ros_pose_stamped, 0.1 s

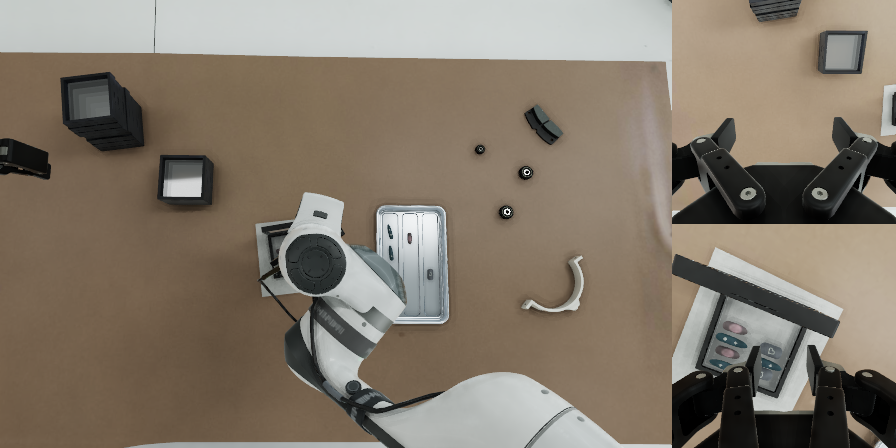R 512 42 58, 17 8 -98, 53 -85 2, 39. L 581 421 315, 3 -1 -100, 0 -100 1, 88. Camera 427 7 886, 15 -3 -99, 0 -100 3
right_pose: {position: {x: 0.5121, y: 0.0421, z: 0.0583}, orientation: {x: -0.957, y: -0.274, z: -0.093, w: 0.017}}
right_gripper: {position: 0.0391}
left_pose: {position: {x: 0.5813, y: 0.4209, z: 0.3153}, orientation: {x: 1.000, y: 0.000, z: 0.016, w: 0.006}}
left_gripper: {position: 0.0876}

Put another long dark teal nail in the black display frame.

right_pose: {position: {x: 0.4951, y: 0.0029, z: 0.0632}, orientation: {x: -0.919, y: -0.384, z: -0.079, w: 0.036}}
right_gripper: {position: 0.0388}
